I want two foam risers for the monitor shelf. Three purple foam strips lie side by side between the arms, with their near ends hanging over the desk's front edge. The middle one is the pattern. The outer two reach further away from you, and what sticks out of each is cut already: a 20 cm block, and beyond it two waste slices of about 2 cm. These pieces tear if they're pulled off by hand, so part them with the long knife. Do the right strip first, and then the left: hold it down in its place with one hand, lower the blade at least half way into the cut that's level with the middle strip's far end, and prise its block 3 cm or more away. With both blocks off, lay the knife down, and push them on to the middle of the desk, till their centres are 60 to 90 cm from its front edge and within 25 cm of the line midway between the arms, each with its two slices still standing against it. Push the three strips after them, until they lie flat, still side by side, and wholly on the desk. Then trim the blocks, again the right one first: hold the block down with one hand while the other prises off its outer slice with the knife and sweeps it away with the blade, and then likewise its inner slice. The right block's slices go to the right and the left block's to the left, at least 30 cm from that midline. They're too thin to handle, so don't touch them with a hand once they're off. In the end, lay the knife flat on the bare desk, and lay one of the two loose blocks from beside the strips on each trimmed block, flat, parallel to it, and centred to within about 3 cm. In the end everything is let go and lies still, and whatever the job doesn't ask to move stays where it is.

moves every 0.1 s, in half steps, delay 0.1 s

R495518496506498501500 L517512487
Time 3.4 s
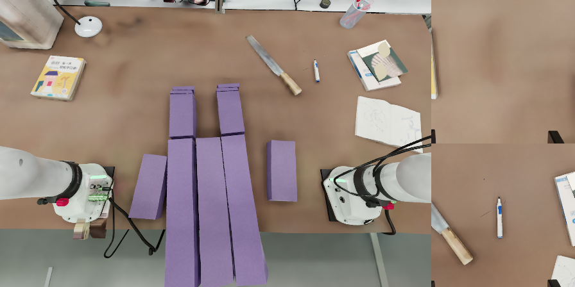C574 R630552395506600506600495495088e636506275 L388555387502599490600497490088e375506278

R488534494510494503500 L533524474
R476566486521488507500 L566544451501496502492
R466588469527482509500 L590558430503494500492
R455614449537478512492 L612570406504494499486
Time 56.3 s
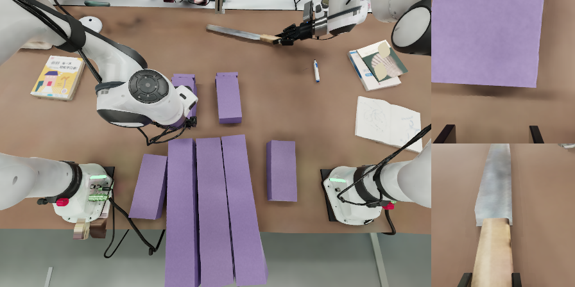C574 R581668443417552520528509595035e630562334 L470656312500599517600499506062e393508276

R481532507
R486528505
R492522503
R495510504
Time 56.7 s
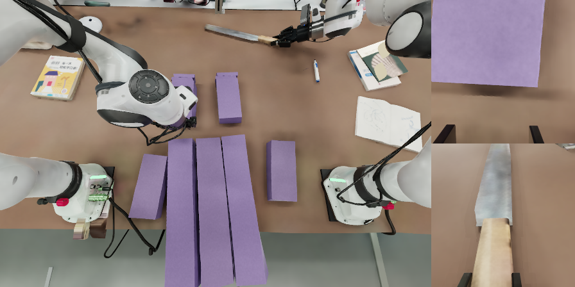C574 R579672444416550521528508596035e630566335 L469656312499599516600500506062e393508276

hold
R499504496
R501504494
R504504495
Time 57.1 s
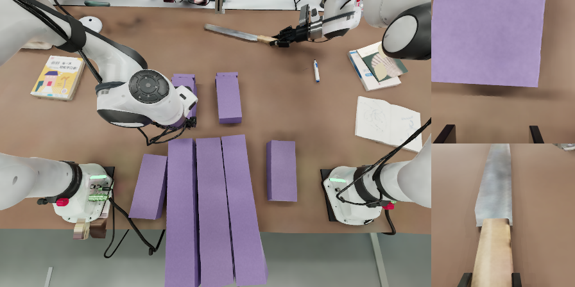C574 R578672445416550521528507596035e629567335 L469656312499599517600500506062e393508276

R504502495
R504502495
R504502495
R504502495
R504502495
R504500495496500498514
R504500495
R504500495497500500523 L493508511500506500500
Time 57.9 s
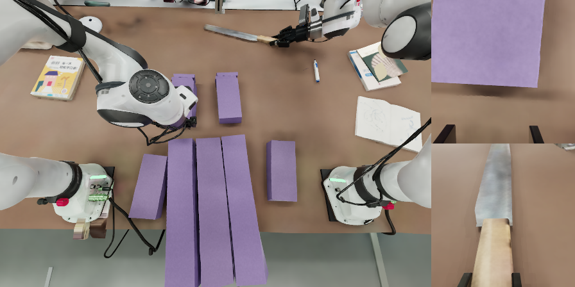C574 R578672445416550521528507596037e629567335 L469656312499599517600500506062e393508277

R505498494499500498519 L486518521500512500500
R504478495499500498509 L484536525500512500500
R502458493 L482554526499510498500
R499436488 L491576517496504498500
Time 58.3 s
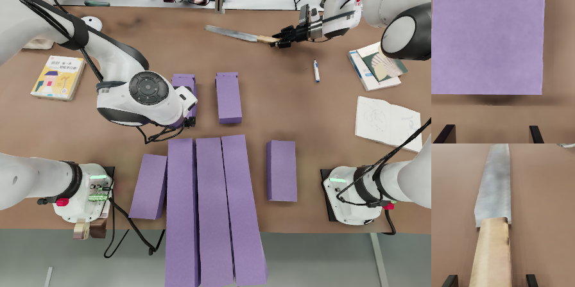C574 R579672445416551521529508595058e629566335 L467659316499598520600502499062e394509281

R495420481498500497500 L501590504494500495500
R491420466491506485500 L510578503492498496500
R492428453484510472500 L515560506492498496500
R486432433474518454500 L515532519495498496500
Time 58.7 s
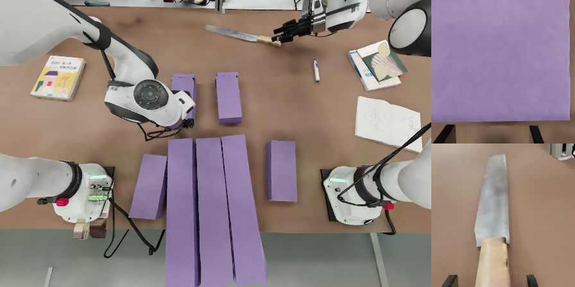C574 R578663445419554522532510594058e625558331 L465670318498598517600502499062e396514291

R478432416469522443500 L513512530
R474428404465526439500 L510500543
R473426397464526437500 L506496554
R478432393465528439500 L503496563
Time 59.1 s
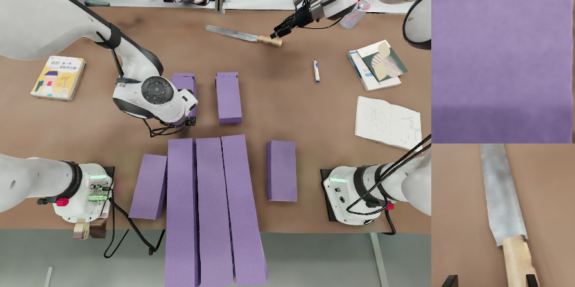C574 R573654437442579519547514587058e614544322 L467671323499599517600501501062e398517297

R485442393465528439500 L501500570
R491458403471524446500 L498502572
R493470412474520454500 L498504572
R490478409481518469500 L498506570
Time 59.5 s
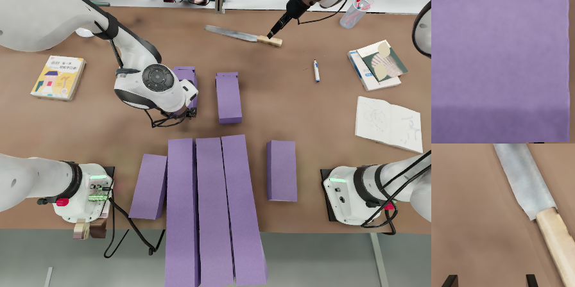C574 R568646424470595511563511577058e603535310 L467671334500598519600500500062e397518299

R489482407487520480500 L500506568
R475482380491524489500 L500504568
R462480353495528494500 L501504567
R449480327498530494500 L501504567
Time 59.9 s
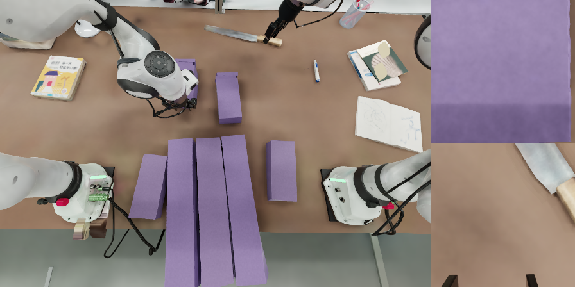C574 R563645413479597510574509567058e598530300 L467671344500598519600500499062e396520304

R440484308498530494500 L500504566
R437486298499530496500 L502502562
R439490300499530496500 L501502557
R442492304499530496500 L502502549
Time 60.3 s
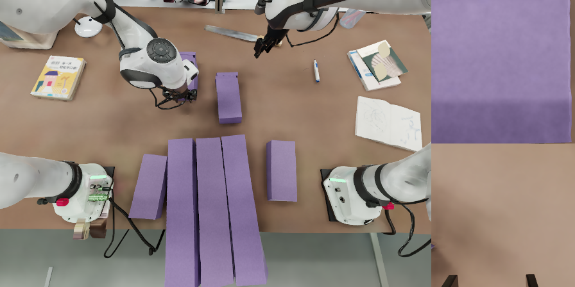C574 R553644391484598513584506554058e597522287 L467671353500598519600501499062e395523307

R443492309498532497500 L502502542
R442492314499532498500 L501502524
R439490317499530498500 L501502512
R439490320499530498500 L500494487
